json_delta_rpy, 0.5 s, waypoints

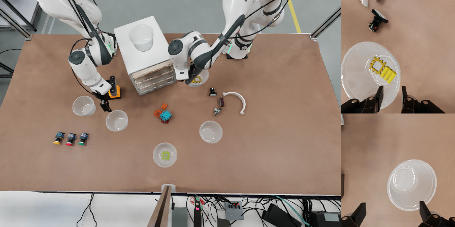R 507 -348 167, 24 6 -97, 93 26 25, 89. L 304 122 158, -16 23 -96, 68 -68 -27, 34. Camera 844 38 1050, -31 -2 -95, -1 100 -2

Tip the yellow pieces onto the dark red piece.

{"right": {"position": {"x": -8.5, "y": -2.4, "z": 7.8}, "rotation": {"roll": 0.5, "pitch": 0.3, "yaw": 0.6}}, "left": {"position": {"x": -7.5, "y": -8.2, "z": -8.1}, "rotation": {"roll": -1.0, "pitch": 2.4, "yaw": 1.2}}}
